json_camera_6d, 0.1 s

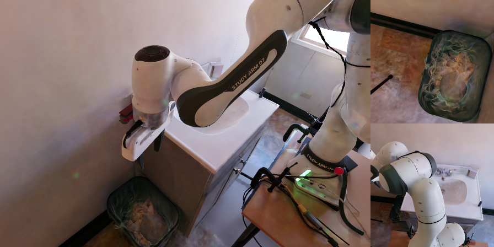R -114 101 623, -14 74 66, 45 -55 71, 79. Camera 575, 14 -74 -66
{"arm": {"position": [-0.114, 0.101, 0.623], "rotation": [-0.883, -0.397, 0.250, 0.447, -0.549, 0.707], "gripper": 0.079}}

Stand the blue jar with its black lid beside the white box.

{"arm": {"position": [-0.112, 0.097, 0.624], "rotation": [-0.884, -0.399, 0.244, 0.444, -0.550, 0.708], "gripper": 0.080}}
